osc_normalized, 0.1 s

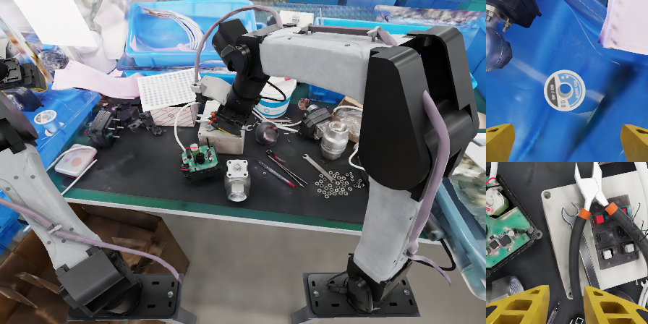R 359 32 133, 25 30 -92, 93 -34 14, 23. L 442 560 160, 37 15 -92, 35 -94 -2, 76. Camera -76 0 566, 59 0 -81, -1 -100 0

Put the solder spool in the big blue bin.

[-0.019, -0.013, 0.031, 0.005, -0.004, -0.003, 0.52, 0.000, 0.000, 0.000, 0.000, 0.000, 0.000, -0.61]
